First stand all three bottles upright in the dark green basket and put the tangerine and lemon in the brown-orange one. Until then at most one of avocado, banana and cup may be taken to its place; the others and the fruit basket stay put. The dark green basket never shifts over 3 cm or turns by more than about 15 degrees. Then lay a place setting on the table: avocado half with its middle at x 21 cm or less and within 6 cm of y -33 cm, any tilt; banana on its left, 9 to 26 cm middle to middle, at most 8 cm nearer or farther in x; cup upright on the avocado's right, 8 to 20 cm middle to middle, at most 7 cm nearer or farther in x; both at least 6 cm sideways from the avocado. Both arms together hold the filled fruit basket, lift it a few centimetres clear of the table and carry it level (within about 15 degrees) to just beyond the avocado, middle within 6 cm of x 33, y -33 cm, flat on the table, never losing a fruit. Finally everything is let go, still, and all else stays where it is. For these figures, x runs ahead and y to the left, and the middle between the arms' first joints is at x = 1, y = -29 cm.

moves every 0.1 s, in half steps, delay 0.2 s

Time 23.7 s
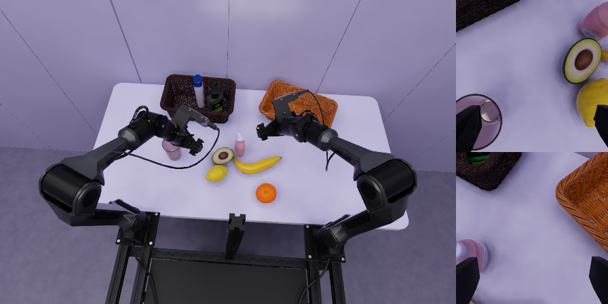C562 R547694381475580555590499543094 L477696368525592530580498440098

R612490391479508493500 L652508527504548500500
R588494409482506495500 L624504521504538500500
R567498427484504497500 L595502513502530500500
R535502455490500499500 L552498504500518500500
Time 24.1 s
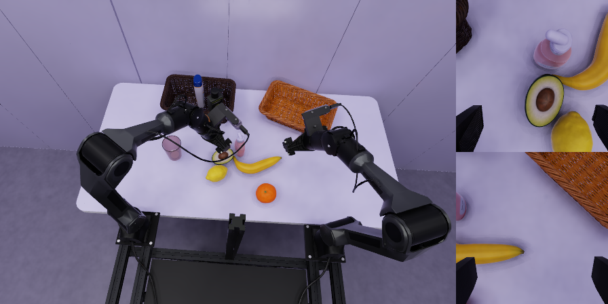C562 R567690364481585550593499537097 L502699373531592523561499421096

R510506475492498501500 L526494500500510498500
R499506488494498502500 L512492497
R495506492 L508490499
R496506494 L506490500
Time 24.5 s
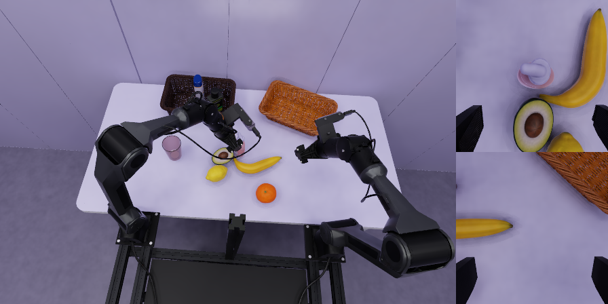C562 R574689357483587547593499536097 L511701374533593519553499415096

R494506494 L506490500
R496506496 L504492500
R498504496 L504494500
R498504498 L502496500
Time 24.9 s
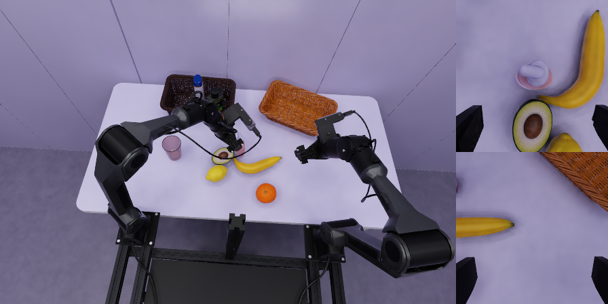C562 R574690357482587546593500536097 L511700374533592519552499415096

hold
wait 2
L509516507504510496500
L517534515507518491500
L534572528509524487500
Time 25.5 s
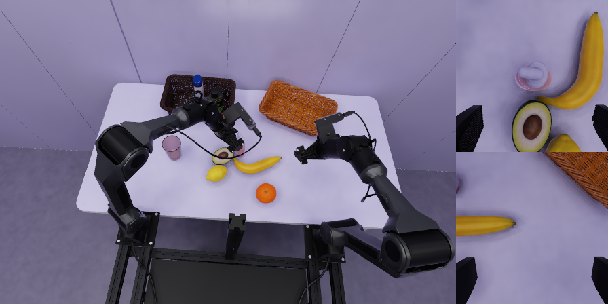C562 R574690356482588545593501536097 L512700373534592519552499414096

L543606537507522487500
L539604535505514492500
L530586530504506496500
L516546521504500498470
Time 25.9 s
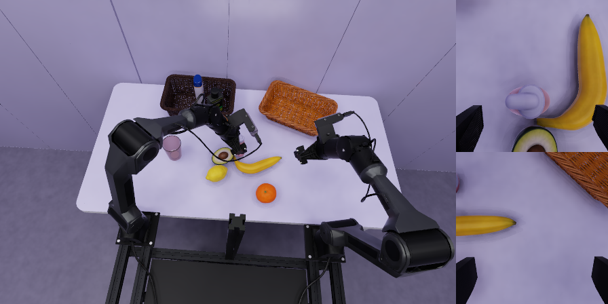C562 R574690356482588545593501536097 L519711376543589516538498408096

L505518518504496500470
L499504514504496500484
L499502510
L497504508
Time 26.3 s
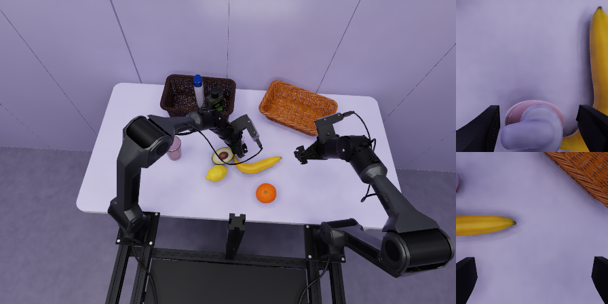C562 R574690356482588545593501536097 L521719378544588516537498407067

L497504508
L496504506
L496504504500498500460
L496504502500498500460
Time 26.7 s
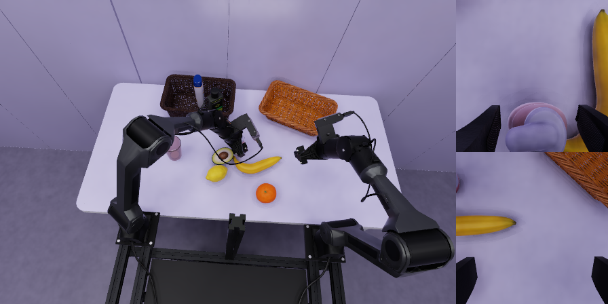C562 R574690356482588545593501536097 L522719379544588517537499407067

L496504502500500500460
L498502500500500500460
L498502500500500500460
L500502500500500500460
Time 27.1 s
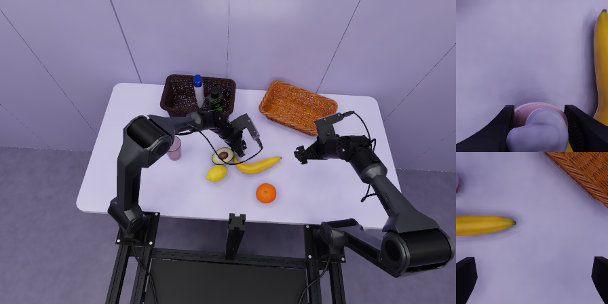C562 R574690356482588545593501536097 L522719379544588517538499407044

L500490498
L500478498
L500452498
L500426498
L502430500
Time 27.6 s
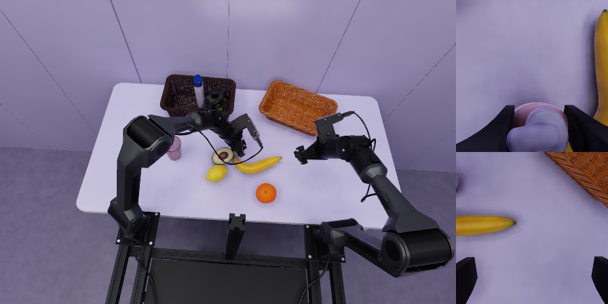C562 R574690356482588545593501536097 L521719379544588517538499408043

L502450502
L500472502
L500480500
L502480500
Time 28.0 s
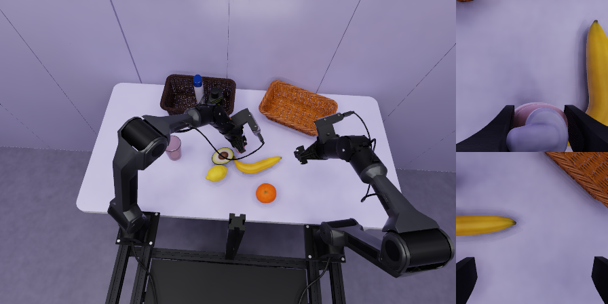C562 R574690356482588545593501536097 L521712379543588517538499408043

L502480500
L502482502
L502486502
L500492500
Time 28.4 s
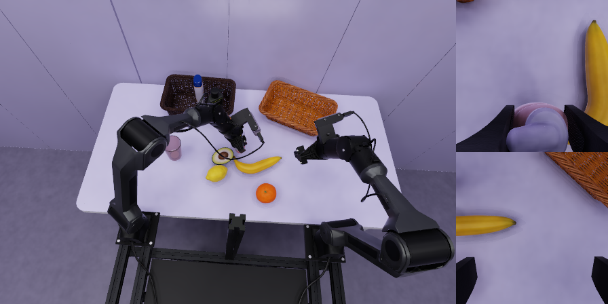C562 R574690356482588545593501536097 L521711379544588517538499407043

hold
hold
hold
hold
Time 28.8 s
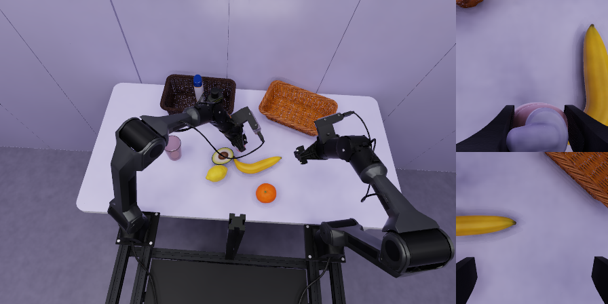C562 R574690356482588545593501536097 L521710379544588517538499407043

L496472504
L491442509
L478396522500498500490
L466366535
L440372557500488500490
L417390572498480502490
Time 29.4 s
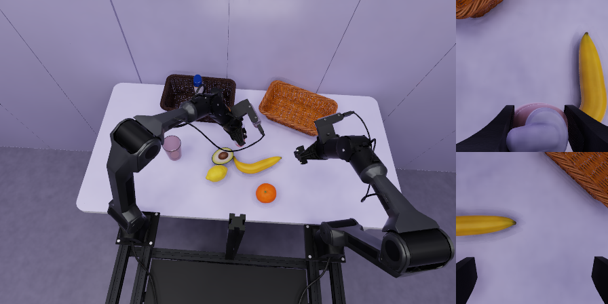C562 R574690356482588545593501536097 L520698381544588517537499407043

L396432588496472502490
L385462599496468502490
L379480605498468502490
L380492609496466502490
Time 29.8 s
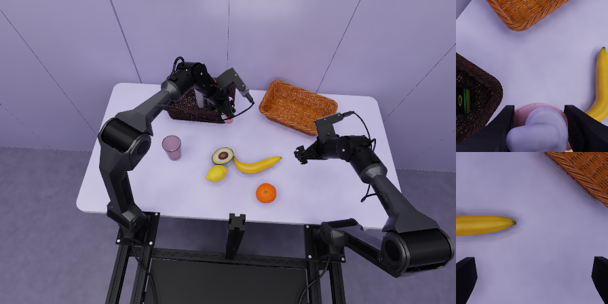C562 R574690356482588545593501536097 L506680395542588523548499412043

L382498609496466502490
L384498607496466500490
L393504598496470500490
L402512589496472500490
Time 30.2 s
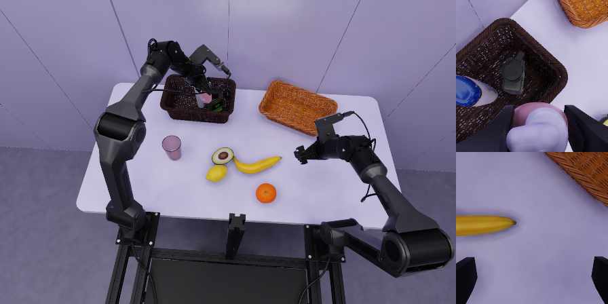C562 R574690356482588545593501536097 L486676414536588531565500424043

L419542574496476500490
L434566561496480500490
L459600541496488500490
L476620532500492500490
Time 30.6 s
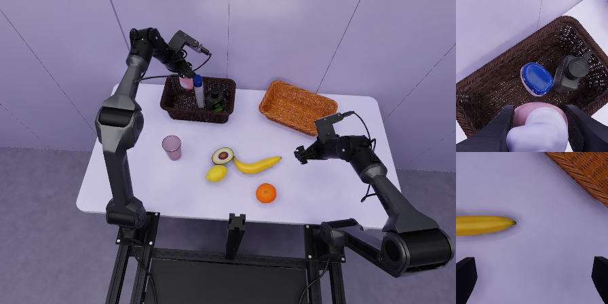C562 R574690356482588545593501536097 L469678428530589535576499435043

L491628519
L501624512
L503614510
L503606508
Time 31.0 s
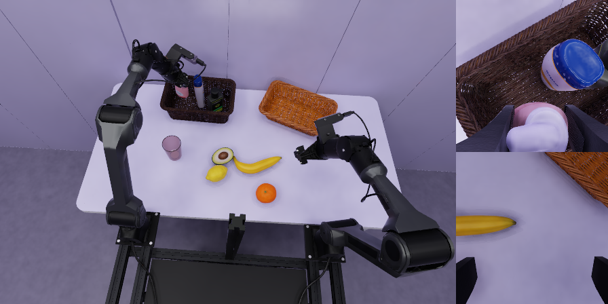C562 R574690356482588545593501536097 L464696431528590535579499439043

L503586508
L504570506
L502550506
L502536506
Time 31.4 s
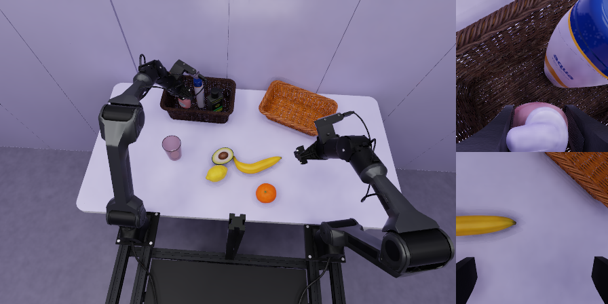C562 R574690356482588545593501536097 L464712431528589535578499438043

L502524504
L500518504
L500514502
L500514502
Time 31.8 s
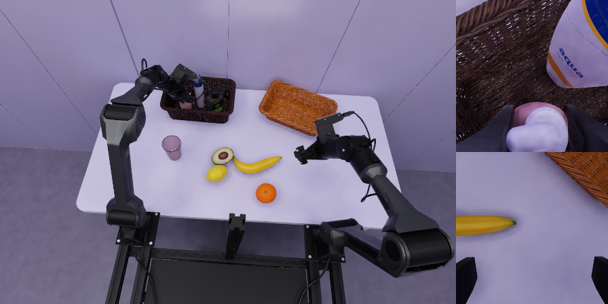C562 R574690356482588545593501536097 L464716431529589536578500438043

L500514502
L500514502
L500512502
L500508500
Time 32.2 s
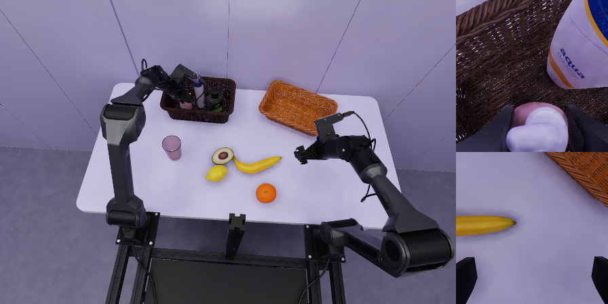C562 R574690356482588545593501536097 L465716432529589536579499438043

hold
hold
hold
hold
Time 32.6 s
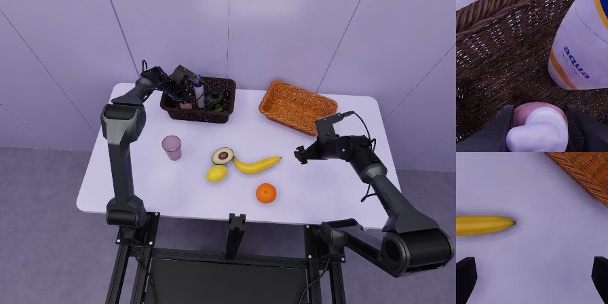C562 R574690356482588545593501536097 L465717432529589536579499439043

L500500500500500500532
L500500500500500500532
L500500498498500500526
L500500498498500500506
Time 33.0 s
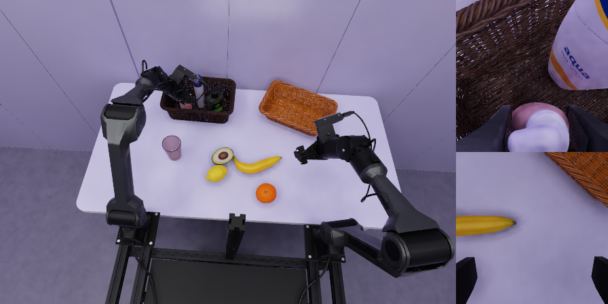C562 R574690356482588545593501536097 L465717432529589536579499439058

hold
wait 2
R485514481500498500500 L493478486
R467528460498496498500 L484454475
R443546432496494498500 L464424447500496500500
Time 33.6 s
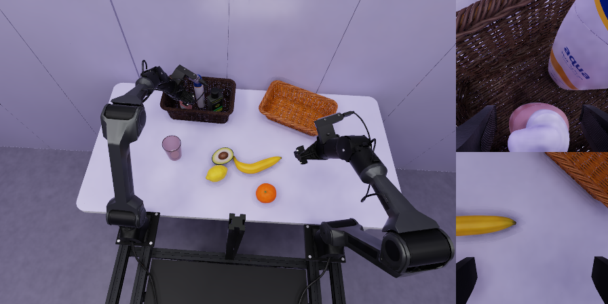C562 R573690356482588544593501536097 L464717432529589536579499439073

R430554417498494496500 L450406425500492500500
R425556413498494496500 L436408400500484500506
R428554417500496498500 L431416385500480500506
R430552421500496498500 L428434373500474502508
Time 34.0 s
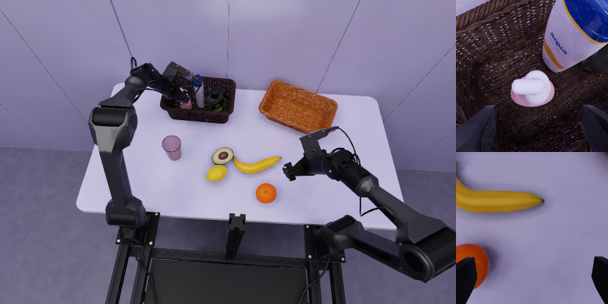C562 R563699343482590539591501541097 L459705423529588537581498442075

R432552425500496500500 L426446367500472502505
R443544438500498498500 L426460365500468502507
R454536451500498498500 L424468365502464502506
R474520474 L424474365502462502508
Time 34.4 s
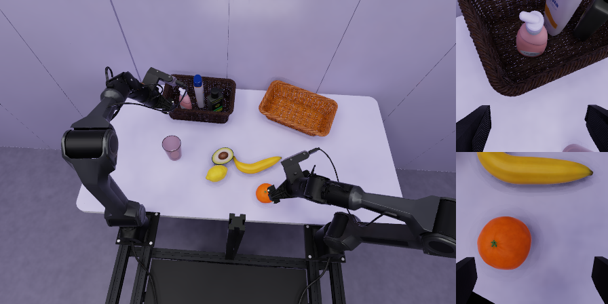C562 R551708329481591538590500544097 L447693402523589540589497454084

R489508491 L424478365502462502506
L426480367502464502507
L432484367498466500505
L448490392498474500505
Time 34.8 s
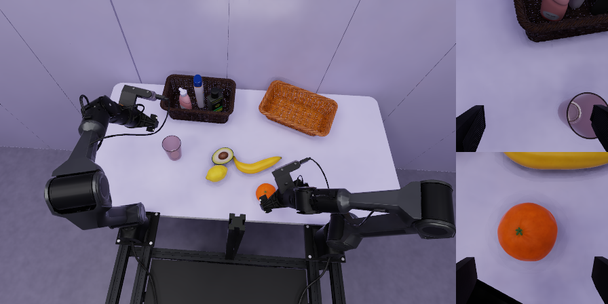C562 R547712325482591537590500543097 L434687379513588546597498475094

L459494413498482500500
L478500449498492502500
L494502476
L503502492
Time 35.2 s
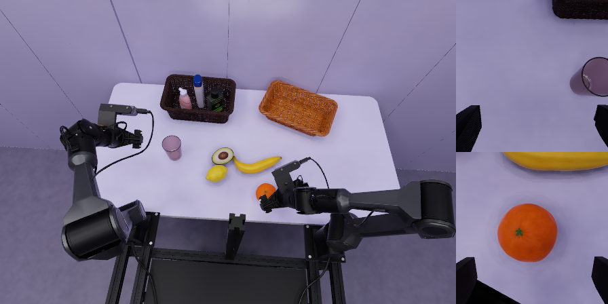C562 R547712325482591537590500544097 L424684362505588547600499491099

L504504496
L504504496
L504504496
L504502498
hold
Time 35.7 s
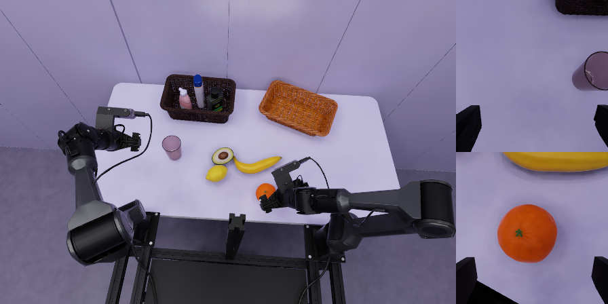C562 R547712325482591538590499545097 L424684360505588547600499491099

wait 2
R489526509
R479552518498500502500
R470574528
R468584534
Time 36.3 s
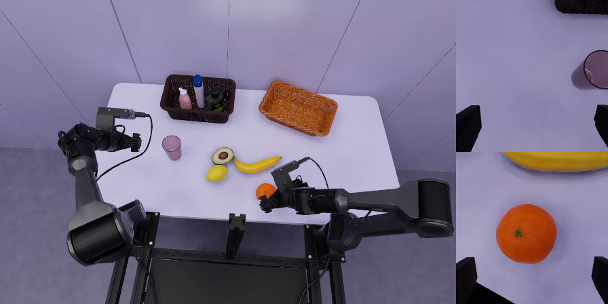C562 R546714326483591538589498545097 L424684360505588547600499491099

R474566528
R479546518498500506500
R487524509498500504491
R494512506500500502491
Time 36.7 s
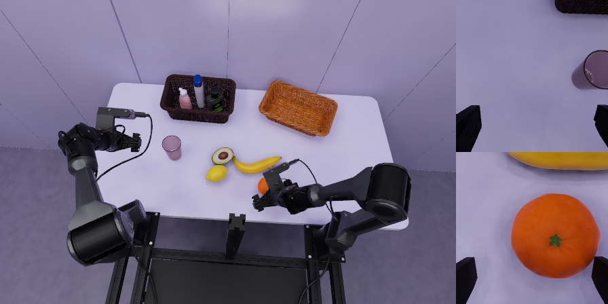C562 R543727330482591537589499545097 L424684360505588547600499491099

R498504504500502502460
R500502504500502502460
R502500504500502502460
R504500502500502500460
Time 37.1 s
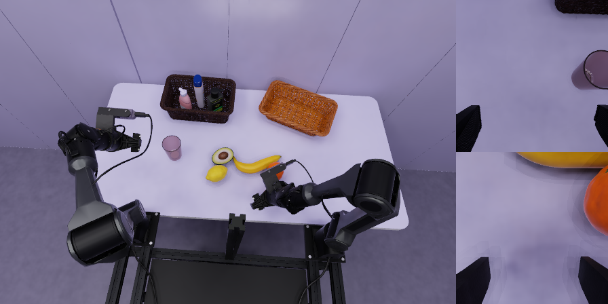C562 R541729331481591537589500546065 L424684360505588547600499491099

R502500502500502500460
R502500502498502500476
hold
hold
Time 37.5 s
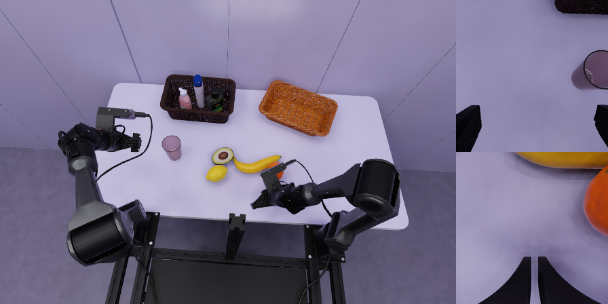C562 R541729331481591537589500546003 L424684360505588547600499491099

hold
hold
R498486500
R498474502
